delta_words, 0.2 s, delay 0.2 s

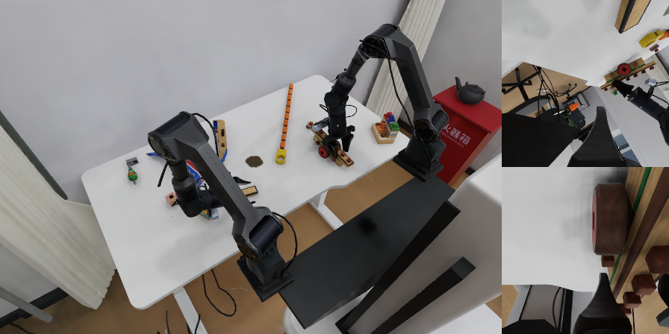R 335 879 812, 20 93 -32, 84 1 55, 50. L -10 818 579, 73 48 48, -24 -48 84, 58. Camera 932, 0 77 64, 100 0 0

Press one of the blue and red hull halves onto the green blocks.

R left 7 up 52 away 15 tipaway 1 tipleft 1 open 1 L left 40 up 10 away 22 tipnear 6 ccw 2 tipright 1 close 35
